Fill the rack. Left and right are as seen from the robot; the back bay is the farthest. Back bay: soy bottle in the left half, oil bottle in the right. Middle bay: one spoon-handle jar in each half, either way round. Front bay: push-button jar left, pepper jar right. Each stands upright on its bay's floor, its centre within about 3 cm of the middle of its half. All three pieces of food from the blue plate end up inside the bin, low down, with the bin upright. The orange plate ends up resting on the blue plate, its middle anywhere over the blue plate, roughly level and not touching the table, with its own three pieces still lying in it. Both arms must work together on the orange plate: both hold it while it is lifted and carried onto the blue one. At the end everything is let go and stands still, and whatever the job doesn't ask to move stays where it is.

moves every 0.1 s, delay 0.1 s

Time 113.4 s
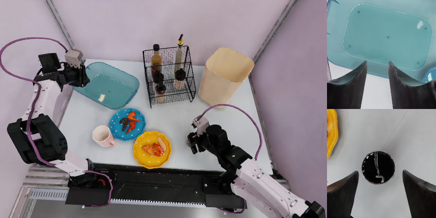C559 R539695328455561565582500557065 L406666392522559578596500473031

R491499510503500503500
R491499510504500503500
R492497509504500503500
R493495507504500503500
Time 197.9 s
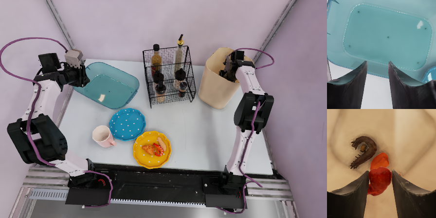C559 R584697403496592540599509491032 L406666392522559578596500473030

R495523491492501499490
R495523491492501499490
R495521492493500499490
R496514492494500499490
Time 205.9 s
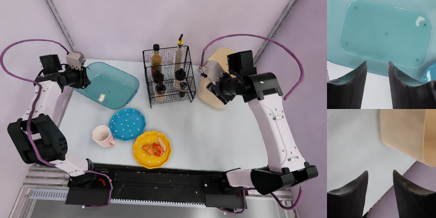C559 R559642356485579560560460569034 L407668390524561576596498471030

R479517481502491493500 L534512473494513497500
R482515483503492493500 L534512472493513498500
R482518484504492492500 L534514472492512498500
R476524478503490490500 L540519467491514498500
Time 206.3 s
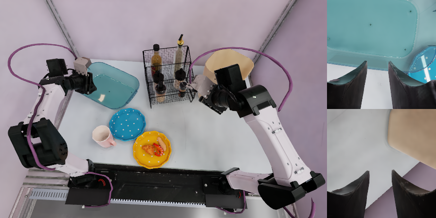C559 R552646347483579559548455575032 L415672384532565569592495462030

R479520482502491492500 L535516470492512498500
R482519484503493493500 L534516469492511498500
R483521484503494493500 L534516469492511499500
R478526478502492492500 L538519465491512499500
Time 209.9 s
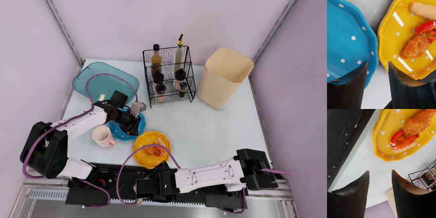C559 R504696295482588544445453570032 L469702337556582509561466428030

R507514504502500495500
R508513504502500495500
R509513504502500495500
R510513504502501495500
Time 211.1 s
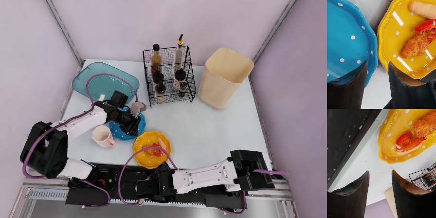C559 R505700296485588546443454568032 L469702337556582509561466428030

hold
R497506500 L505504501
R493512501500502500500 L510509502500501500500
R491517503 L514514503
R492518505 L514516504
R492515505 L512514506
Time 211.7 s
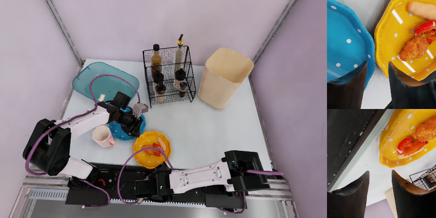C559 R504704297487588547443455569032 L472704336556583506559465427030

R493511505 L509512506503498499500
R494508503 L506511505
R495507503 L504512503
R496508503 L504512503
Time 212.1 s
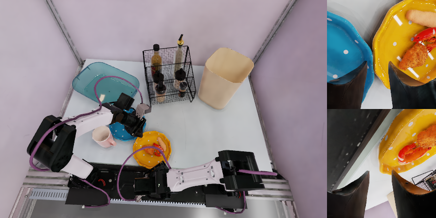C559 R503707298487587547445454570032 L475706337557582507558465427030

R496509503 L504513503
R497510504 L504513502
R497507502 L502512501
R497504501 L501511500
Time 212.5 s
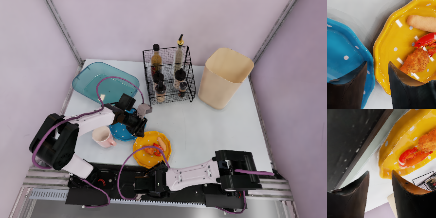C559 R503710299487587547446454570032 L476708338558581508559465427030

R497502500 L500510498
R497501499 L499510497
R498501499 L499509497
L499509497
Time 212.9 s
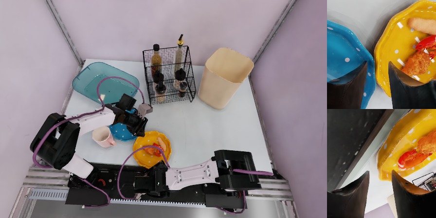C559 R502710300486587547446454570032 L477708339558581509559466427030

L498508496
L498507496
L498506495
L498505495497501502500
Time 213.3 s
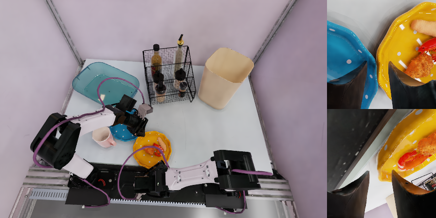C559 R502710300486587547444454569032 L477709340558581511560467427030

L498504494497501501500
L498503494497501501500
L498502494
L498502494
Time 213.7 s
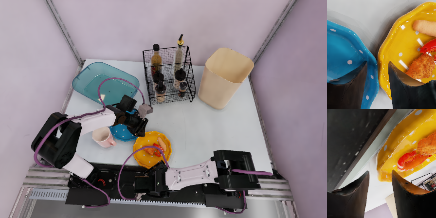C559 R502710300486587547444454569032 L477710340557581511560468427030

L498502494
L498501494
L498501494
L499501495
L499501495
L499501495
L499501495
L499501496
L499500497
hold
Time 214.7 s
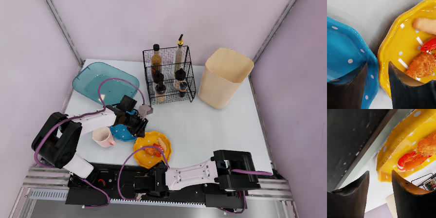C559 R502710300486587547444454569032 L477710339557582509560467427030

hold
hold
hold
hold
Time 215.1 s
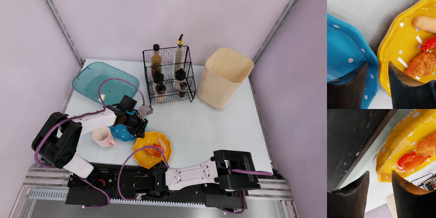C559 R502710300486587547444454569032 L476710338556582508560466427030

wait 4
R500500500500500500468 L501499501501500499470
R500500500500500500468 L501499501501500499470
R500500500500500500480 L501499501501500499480
R498498503501501502494 L501499501500499499480
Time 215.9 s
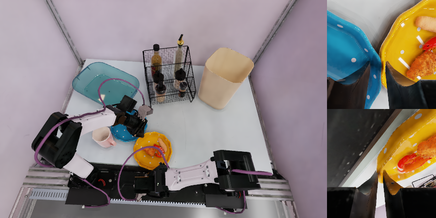C559 R502711299487588545443456570006 L476711338556582508559467427022

R498498503501501502494 L501499501500499499480
R498498503501501502494
R498490503 L501491501
R498482503 L500482501
R494470513501496502494 L491471507500495499490
R490459523501491502494 L481459513500490499490
R487455537503486502494 L473456520501485499481
R485455546505482502494 L466458527503482499486
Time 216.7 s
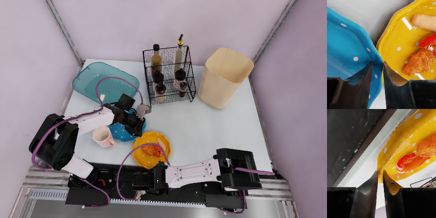C559 R501708301486590542441458569006 L473707338556583508562465430014

R484462540505481502494 L469467528504482500488
R479467537504478502494 L467472531505481500489
R473468537504476504494 L466473534506480501490
R470468534504478507494 L468474534507481501490
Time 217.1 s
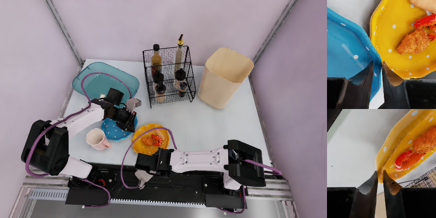C559 R501703313484591539431462562006 L464701341555583513571462441011

R468470537504477508494 L465475537508480502490
R465471539504476509494 L463477538509479502490
R464471536504478509494 L465479537509480503491
R463475535504479510494 L466482537509481504491
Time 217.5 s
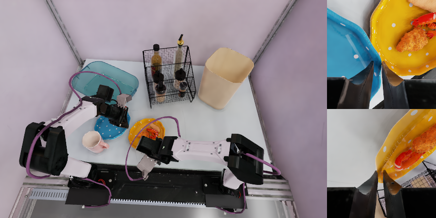C559 R498701324479592534422464550006 L456699346553583519579460454011

R463480531505480510494 L470484535510483504491
R464484527504481509494 L471486535510484504491
R466484524504484509494 L472487534510485505491
R468483520504486509494 L474488533510486505491
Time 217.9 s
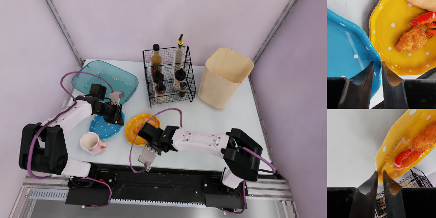C559 R494700333474592530416463539006 L450699349550583525584459464010

R471484514503489509494 L479488531510489505491
R474486510503490509494 L481491529510490505491
R476488509503492509494 L482493528510491505491
R477490509503492509494 L482495528510491506491
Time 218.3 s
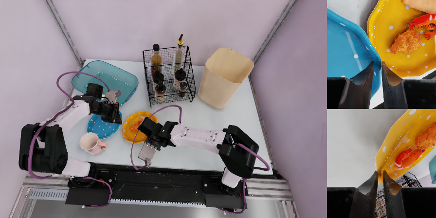C559 R491700337471591529414462533006 L448699351549583528586460469010

R478491509502493509494 L481497528510491506491
R479493509502493508494 L481500527510492506491
R480493507502494508494 L481500526509492505491
R482491505502494507494 L483499525509493505491
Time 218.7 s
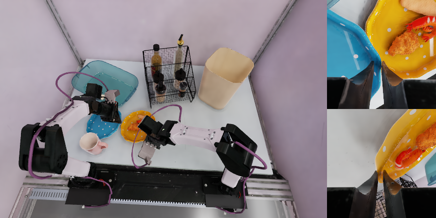C559 R489701339469591529413460530006 L447699352548583530587460471010

R484490503501495507494 L484497524509494505491
R485489502501496507494 L486496523509494505491
R485489502501496507494 L486496523508494505491
R485489502501496507494 L486495523508494505491
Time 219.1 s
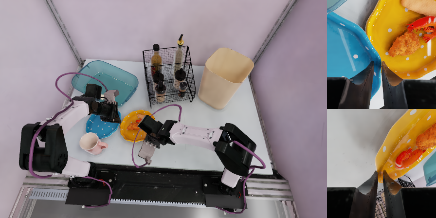C559 R489702340468590529413460529006 L446700352547583531588461472010

R486489502501496506494 L487495521508495505491
R487489502502497506494 L491494518508497504491
R489490503502499505494 L495493515507499502491
R491490504502500504494 L499493512506500501491
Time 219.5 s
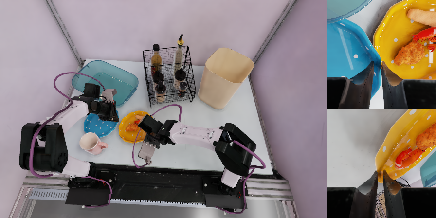C559 R487702339465590526413459526006 L443701355542584535590464476010

R493490504503501504494 L500493510505501500491
R495492504502501503494 L501493508504501500491
R497495503 L502493507504502500491
R499496502 L502494506503502499492
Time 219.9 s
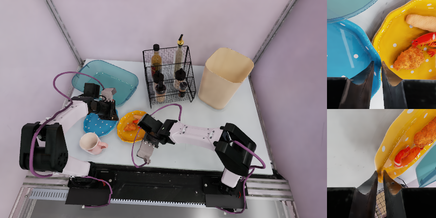C559 R485700340462589527414456525007 L442701356541584537591466477010

R500497501 L502494506503502499492
R500497501 L502494505503502499492
R501498501 L502496503
R501498501 L502498501
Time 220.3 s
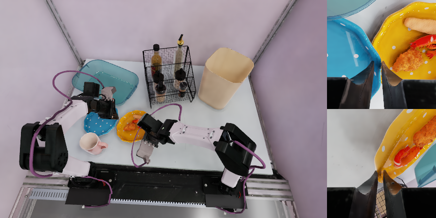C559 R485700340462588527414455525007 L442700358541583539591466476010

R501499501 L502499499
R501499500 L502499499
L502499499
L502499499
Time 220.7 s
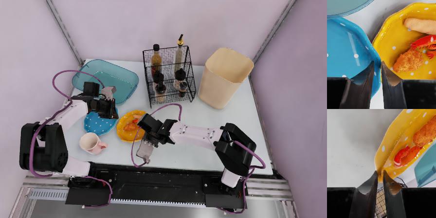C559 R485700340462588527414455525007 L442700358541583539591467475010

L502499499
L502499499
L502499499
L502499499
L502499499
R505504498 L502500499
R508508497 L502500499
R513515494 L502500499
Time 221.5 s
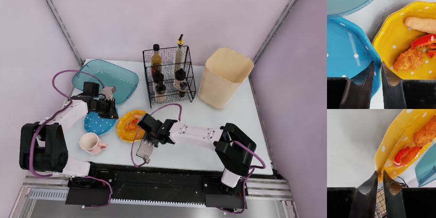C559 R485700340462588528415455526007 L442699358541582539591467474009

R519521491 L502500499
R523525490 L502500499
R525527489 L502500499
R529529487499499497494 L506502495499502501492
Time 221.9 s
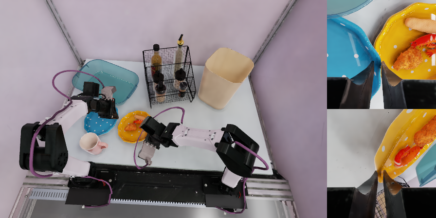C559 R487702339459586530416452525007 L442699358542582539591467474009

R535531485498500495494 L511504492499504502492
R543529481497499494494 L517507487499507503492
R549526479496499492494 L522510483499510505492
R554524477496499492494 L523513480499511506492
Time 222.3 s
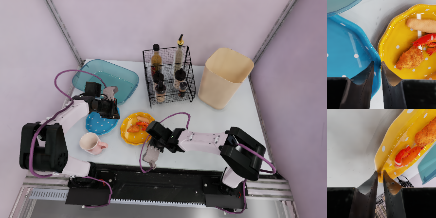C559 R492705337456584532418448524007 L445699358543582538589467470009

R555522476495499491494 L521516477498511508492
R554522475495499492494 L518518477497510509492
R552521475495498492494 L516519478497509511492
R552522474495498492494 L515520478497509512492
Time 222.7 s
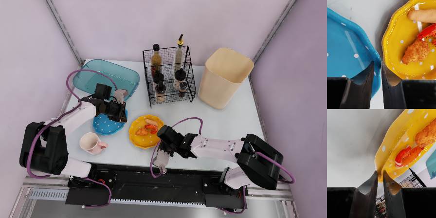C559 R503705332456584533419448525006 L455700354547582532584468457009

R551522474495497492494 L513523479497509513492
R550522473495497492494 L512524480497509513492
R550522473495497492494 L511526481496508514492
R545522474494496492494 L511528483496508515492
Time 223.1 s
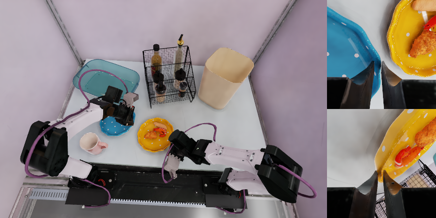C559 R515705328457583534419447526006 L464701349548583527579472445009

R540523477494496492494 L511526484496508514492
R529523481494496492494 L505521488497505512492
R521523484494496492494 L503517490497504511492
R515523486494496492494 L501515491498504511492
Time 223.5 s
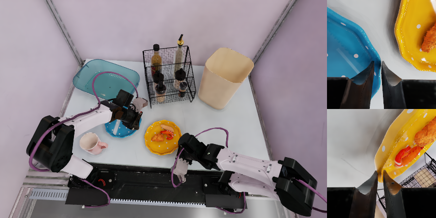C559 R523705325457583535419448526006 L470705346546586522574477437009

R514523486494497492494 L502516492498504512492
R514523486494497492494 L500516491498504512492
R514523486494497492494 L495515493498502511492
R514523487494497492494 L493514493498501511492
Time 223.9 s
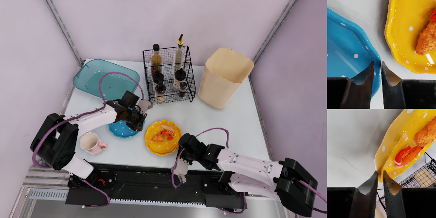C559 R523705324457583535419448525006 L475706344545587519571478433009

R513521487494497492494 L493514494498501511492
R512518489494497493494 L495515493498502511492
R510514491495498494494 L496515492497502511492
R509512492495499495494 L493515492497501511492
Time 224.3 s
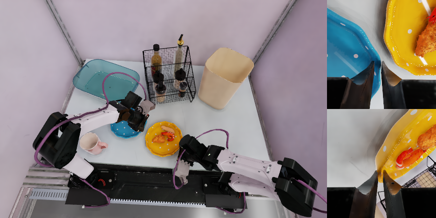C559 R524708323458585533417450524006 L477707344545588518569480431009

R507510494496499496494 L490514493497500511492
R507508495497500496494 L488513493497499510492
R506506496497500497494 L486513493497499510492
R505504497 L486513493497499510492
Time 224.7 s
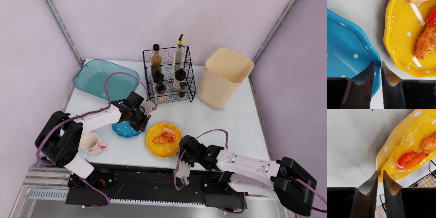C559 R525709322460587530415452524006 L478707344544588518568480429009

R503502499 L486513493497499510492
R502501500 L487513493497498510492
L487511494497498509492
L487510495497498507492
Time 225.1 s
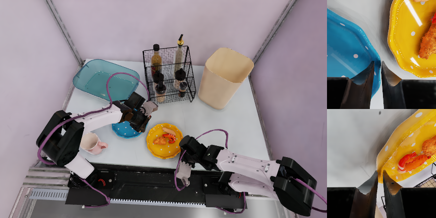C559 R526710321461588528415454525006 L478708343542589517568482429009

L488508495497497505492
L490505495497497504492
L492504495498497503492
L493503496498498502492
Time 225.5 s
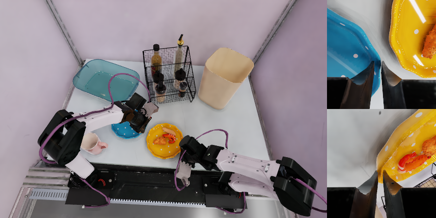C559 R526710321461588528415454525006 L477709343539591517568484428009

L495503497
L496503497
L496502497
L496502497
L496503497
L496503497
